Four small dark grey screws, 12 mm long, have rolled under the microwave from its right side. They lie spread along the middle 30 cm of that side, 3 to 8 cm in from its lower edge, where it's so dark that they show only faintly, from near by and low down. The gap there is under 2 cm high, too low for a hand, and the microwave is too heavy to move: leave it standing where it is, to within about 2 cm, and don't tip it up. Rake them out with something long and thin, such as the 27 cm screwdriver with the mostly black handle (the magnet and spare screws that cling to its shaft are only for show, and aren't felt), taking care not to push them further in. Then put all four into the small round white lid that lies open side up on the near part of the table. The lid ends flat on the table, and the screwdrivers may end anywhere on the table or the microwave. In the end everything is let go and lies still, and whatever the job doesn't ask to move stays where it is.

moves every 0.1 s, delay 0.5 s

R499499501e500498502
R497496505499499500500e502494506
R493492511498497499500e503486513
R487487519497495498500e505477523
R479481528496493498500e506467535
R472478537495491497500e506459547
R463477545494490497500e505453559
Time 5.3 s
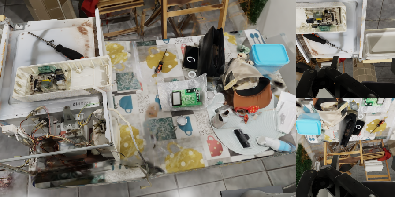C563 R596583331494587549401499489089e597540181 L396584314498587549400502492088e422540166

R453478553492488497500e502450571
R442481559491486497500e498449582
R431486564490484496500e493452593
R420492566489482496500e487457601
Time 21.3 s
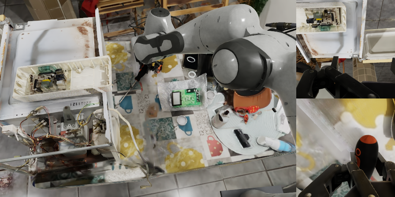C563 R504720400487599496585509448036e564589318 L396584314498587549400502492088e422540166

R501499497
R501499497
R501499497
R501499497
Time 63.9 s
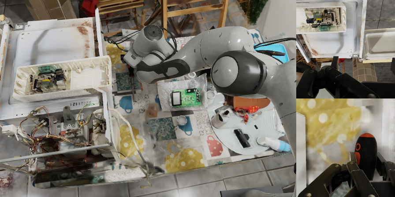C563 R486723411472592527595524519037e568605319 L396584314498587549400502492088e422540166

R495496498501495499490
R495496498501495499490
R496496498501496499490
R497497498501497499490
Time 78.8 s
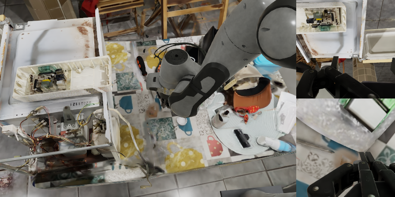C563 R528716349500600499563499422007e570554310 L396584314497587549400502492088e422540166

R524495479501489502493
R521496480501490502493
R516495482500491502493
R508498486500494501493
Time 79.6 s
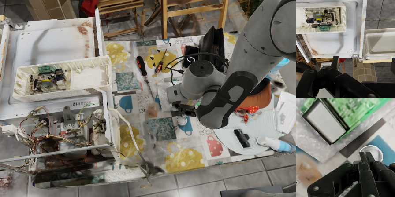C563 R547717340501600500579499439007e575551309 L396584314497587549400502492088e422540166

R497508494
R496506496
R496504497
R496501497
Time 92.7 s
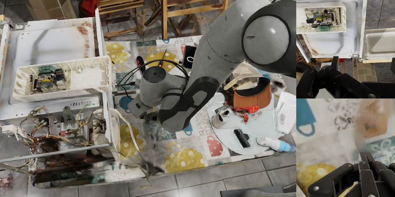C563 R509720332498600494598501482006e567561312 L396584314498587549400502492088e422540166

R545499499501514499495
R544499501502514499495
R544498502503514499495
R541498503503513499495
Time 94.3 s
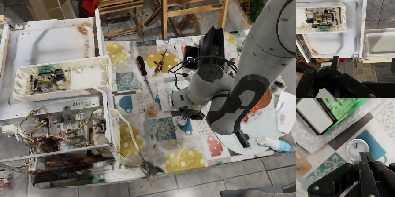C563 R550714335499600500582501442006e575548307 L396584314498587549400502492088e422540166

R498516506
R497514506
R497512506
R498511506
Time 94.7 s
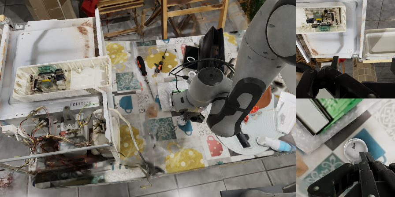C563 R551716333499600500581501442006e572550307 L396584314498587549400502492088e422540166

R498511506
R498510504
R499508503
R499504501
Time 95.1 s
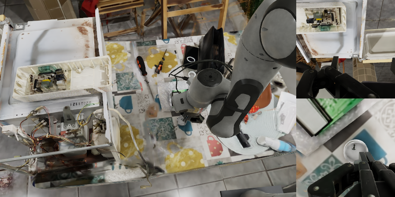C563 R551718333499600500581501442006e571551308 L396584314498587549400502492088e422540166

hold
hold
R501498500
R501498500
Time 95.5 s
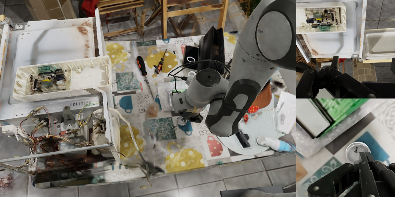C563 R550720334499600500582501442006e570553309 L396584314498587549400502492088e422540166

R501498499
R500498499
R500498499
R500498499
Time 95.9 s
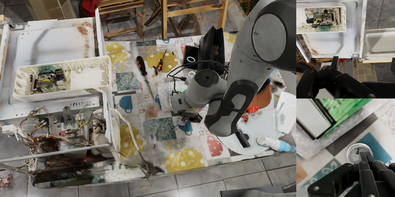C563 R550721335500600500582500443006e570555310 L396584314498587549400502492088e422540166

R500498499
R500498499
R500497499500500500522
R500497499500500500522
R500497499500500500521
R500498499500500500512
R501498499
R501498499
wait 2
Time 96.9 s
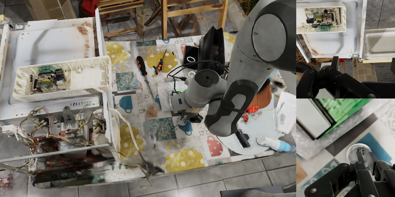C563 R550721335500600500582500443020e570555309 L396584314498587549400502492088e422540166

hold
hold
hold
hold
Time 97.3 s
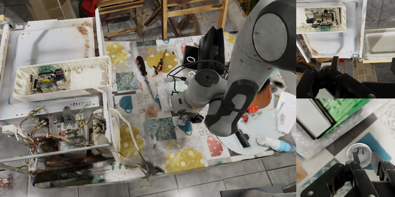C563 R550720335500600500582501443028e570554309 L396584314498587549400502492088e422540166

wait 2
R500489500
R499478500
R485475503499495500500
R472476505499491499500
R461480508499488499500
R470488506500490499500
R467495508500490499500
R464501510499489499500
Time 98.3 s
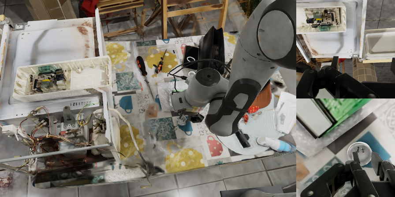C563 R549718335499600501582501442028e571552308 L396584314498587549400502492088e422540166

R456503512499488499500
R461504511499490500500
R458507511498490500500
R456509510498489500500
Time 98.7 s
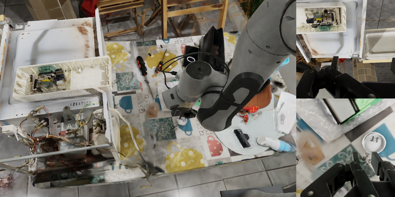C563 R540711336499600501587501451028e574547306 L396584314498587549400502492088e422540166

R450510511497487500500
R457511510497490500500
R458513509497490501500
R461515509497491501500
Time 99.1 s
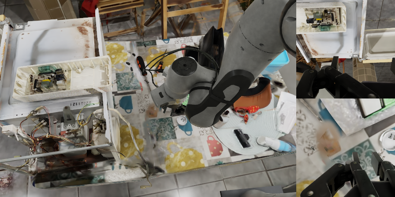C563 R530709339500600502592501461028e573547306 L396584314498587549400502492088e422540166

R463515508497492501500
R465515506497493500500
R469514505497494500500
R476513503498496500500
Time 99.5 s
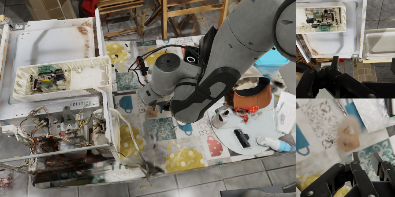C563 R518709341500600502596500472028e571550307 L396584314498587549400502492088e422540166

R482516501498497500500
R487518499497498500500
R490520499
R492521500
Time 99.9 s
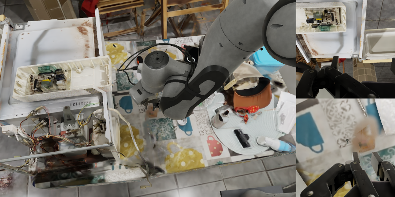C563 R510710344500600502598500479028e569553309 L396584314498587549400502492088e422540166

R492521500
R492521501
R493519501
R493516501
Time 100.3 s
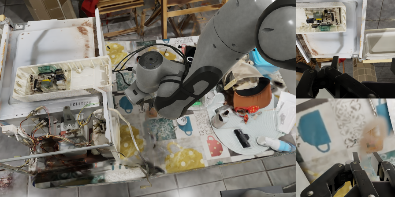C563 R507711344500600502598501482028e567556310 L396584314498587549400502492088e422540166

R493513501
R493511501
R493510502
R494509501
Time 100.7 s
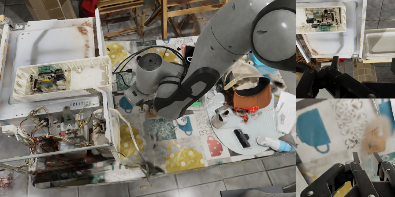C563 R506714344500600500598500482028e567558311 L396584314498587549400502492088e422540166

R495507500
R498504500
hold
hold
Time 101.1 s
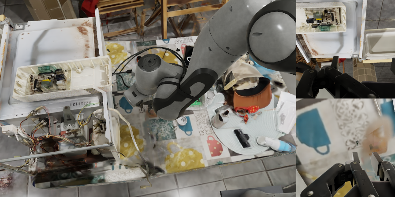C563 R506716344500600500598500483028e566560311 L396584314498587549400502492088e422540166

R502498500
R501498499
R501498499
R501498499
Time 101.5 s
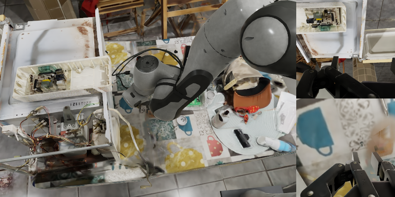C563 R504718344500600500599500483028e565562312 L396584314498587549400502492088e422540166

R501498499
R501498499
R501498499
R501498499
R501503502
R502508505
R501510506
R501513507
R499515507
R498516507
R497515506
R497514505
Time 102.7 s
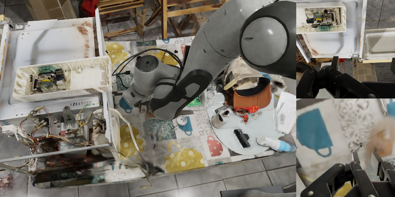C563 R505719345500600499599500483028e565563312 L396584314498587549400502492088e422540166

R497514505
R497512504
R497512503
R497511503
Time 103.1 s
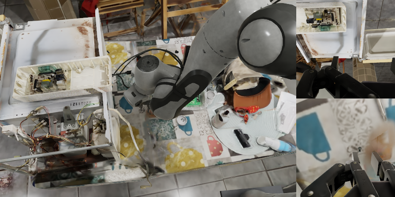C563 R506721346501600499598499483028e565564313 L396584314498587549400502492088e422540166

R497510503
R497509503
R497508503
R497507502
